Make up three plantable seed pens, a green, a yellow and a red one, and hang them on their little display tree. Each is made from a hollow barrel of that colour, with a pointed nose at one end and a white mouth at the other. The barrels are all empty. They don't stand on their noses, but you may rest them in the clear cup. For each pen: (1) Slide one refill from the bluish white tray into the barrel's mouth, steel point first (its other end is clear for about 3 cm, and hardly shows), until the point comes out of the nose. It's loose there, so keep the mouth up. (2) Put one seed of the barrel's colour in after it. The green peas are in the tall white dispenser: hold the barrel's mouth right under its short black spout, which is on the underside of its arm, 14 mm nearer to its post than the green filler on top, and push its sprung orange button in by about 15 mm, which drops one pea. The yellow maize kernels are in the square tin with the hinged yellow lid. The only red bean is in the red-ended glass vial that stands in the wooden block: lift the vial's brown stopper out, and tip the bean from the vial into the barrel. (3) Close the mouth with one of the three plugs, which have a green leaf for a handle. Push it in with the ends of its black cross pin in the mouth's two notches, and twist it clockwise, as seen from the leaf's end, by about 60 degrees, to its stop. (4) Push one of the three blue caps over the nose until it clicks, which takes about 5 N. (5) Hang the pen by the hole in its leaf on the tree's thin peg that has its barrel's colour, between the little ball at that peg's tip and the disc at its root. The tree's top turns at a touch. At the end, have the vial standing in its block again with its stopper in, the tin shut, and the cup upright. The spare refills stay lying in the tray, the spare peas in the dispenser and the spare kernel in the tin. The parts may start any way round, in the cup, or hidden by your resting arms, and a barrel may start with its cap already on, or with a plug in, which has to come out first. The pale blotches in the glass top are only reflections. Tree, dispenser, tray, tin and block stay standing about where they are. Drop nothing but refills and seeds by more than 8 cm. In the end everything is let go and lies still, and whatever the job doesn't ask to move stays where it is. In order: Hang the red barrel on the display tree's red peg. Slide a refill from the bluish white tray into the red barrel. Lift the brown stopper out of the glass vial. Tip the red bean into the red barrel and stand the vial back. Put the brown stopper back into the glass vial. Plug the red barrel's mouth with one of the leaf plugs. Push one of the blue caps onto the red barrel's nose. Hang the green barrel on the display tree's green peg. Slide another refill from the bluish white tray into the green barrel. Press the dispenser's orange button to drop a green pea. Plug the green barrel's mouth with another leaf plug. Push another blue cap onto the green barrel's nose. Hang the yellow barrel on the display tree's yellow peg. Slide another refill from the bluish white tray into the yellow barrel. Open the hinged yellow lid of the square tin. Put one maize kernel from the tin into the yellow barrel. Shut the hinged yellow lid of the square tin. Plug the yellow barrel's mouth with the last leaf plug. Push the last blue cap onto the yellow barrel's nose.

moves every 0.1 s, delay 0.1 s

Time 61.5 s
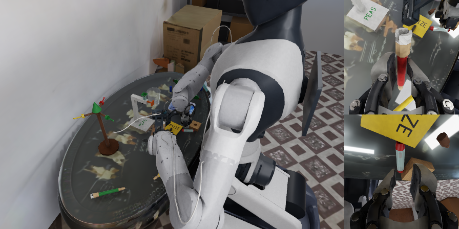C544 R519734466518597513503487599023e556646514 L486703429497559581600499505016e514643307

R499500504
R499500502
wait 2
R500503501
R500505501
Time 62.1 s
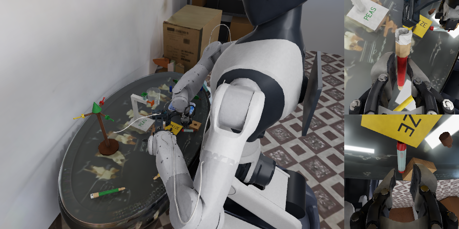C544 R519734466518597513503486599023e555645514 L486703429497559581600499505016e514643307

R501507501
R501506500
R501506500e494494499
R501507500e493493499
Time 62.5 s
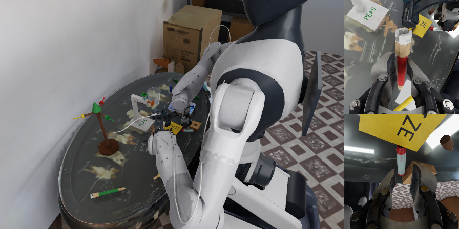C544 R519737466518597513503486599023e555645514 L486703429497559581600499505016e514643307

R499506504
R500507502
R500507500
R502507500
